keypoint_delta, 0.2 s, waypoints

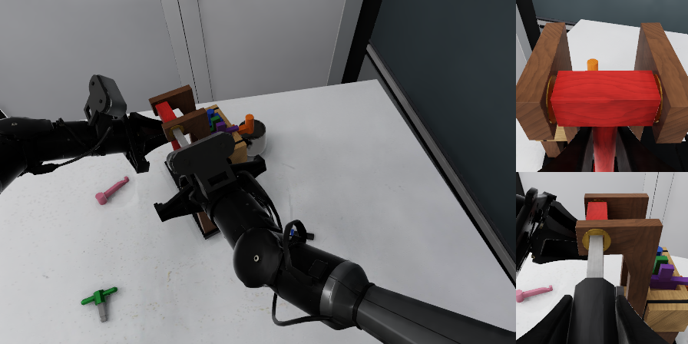R -97 395 297, -48 34 81, 86 0 52, 26. L -168 428 398, 79 38 47, 51 1 -86, 16. Camera 646, 0 81 58, 100 0 0

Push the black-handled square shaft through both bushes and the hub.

R496500506522500513478500487 L500501500492498515507498488
